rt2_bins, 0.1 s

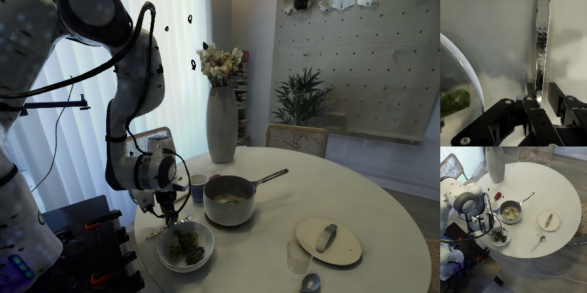R 373 43 19, -1 0 -100, 1 100 0, 19. Camera 181 -579 590, 52 76 -39, 82 -57 -2

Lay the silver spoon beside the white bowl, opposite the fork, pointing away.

0 128 127 141 128 128 128 199
